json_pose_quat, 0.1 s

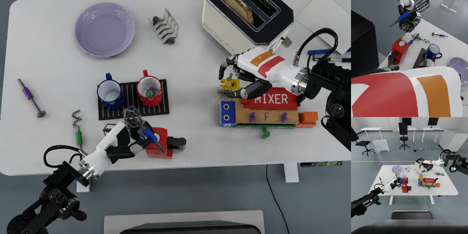R 439 -85 321, -21 75 -62, 86 45 25, 35, tips -51 104 196, -57 159 213, -55 106 159, -75 108 152, -96 111 146. L 340 83 278, 16 -83 53, 86 -14 -49, 14, tips 35 118 187, 39 166 195, 42 129 142, 58 138 132, 77 146 123. Camera 166 35 1075, 26 -1 -97, -3 -100 0
{"right": {"position": [0.439, -0.085, 0.321], "rotation": [0.299, -0.418, -0.797, -0.316], "gripper": 0.035, "thumb": [-0.051, 0.104, 0.196], "index": [-0.057, 0.159, 0.213], "middle": [-0.055, 0.106, 0.159], "ring": [-0.075, 0.108, 0.152], "little": [-0.096, 0.111, 0.146]}, "left": {"position": [0.340, 0.083, 0.278], "rotation": [0.474, 0.181, 0.452, -0.734], "gripper": 0.014, "thumb": [0.035, 0.118, 0.187], "index": [0.039, 0.166, 0.195], "middle": [0.042, 0.129, 0.142], "ring": [0.058, 0.138, 0.132], "little": [0.077, 0.146, 0.123]}}

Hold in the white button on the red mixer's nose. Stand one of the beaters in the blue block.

{"right": {"position": [0.440, -0.087, 0.321], "rotation": [0.298, -0.420, -0.797, -0.316], "gripper": 0.041, "thumb": [-0.051, 0.105, 0.196]}, "left": {"position": [0.348, 0.063, 0.288], "rotation": [0.451, 0.260, 0.442, -0.730], "gripper": 0.000, "thumb": [0.035, 0.117, 0.187]}}
